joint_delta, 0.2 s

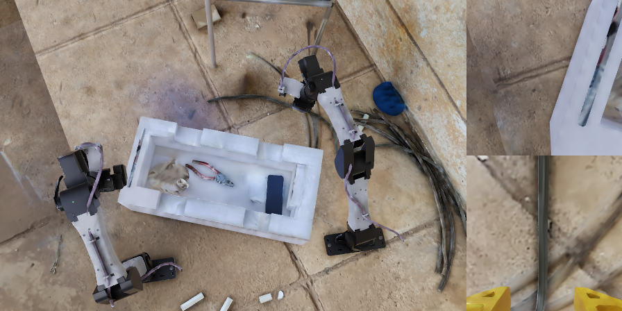R joints 10 135 126 -69 -5 -52, 501 -246 105, 20 14 -97, 88 -45 12, 35. L joints 13 77 97 -84 7 12, 275 398 312, 46 -1 -89, -1 -100 0, 94. Camera -56 59 1511, 27 -3 -96, -14 -99 -1

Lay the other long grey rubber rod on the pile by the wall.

R512535529492469507501 L500500500500500500501
